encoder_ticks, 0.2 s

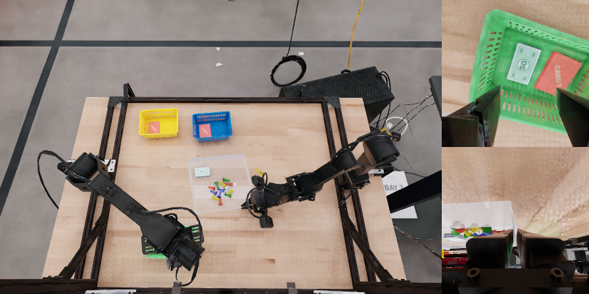R joints 16 102 31 31 5 8, -96 -74 32, -12 77 -63, -99 -13 2, 2. L joints -36 115 92 -67 0 43, -221 152 94, 0 0 -100, -19 98 0, 42. Camera -315 5 1036, 41 1 -91, 1 -100 -1
2235,3208,2405,2400,2108,2136,2,1644,3359,3093,1288,2048,2538,42

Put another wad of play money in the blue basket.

2235,3208,2405,2400,2108,2136,0,1645,3357,3089,1292,2048,2542,41
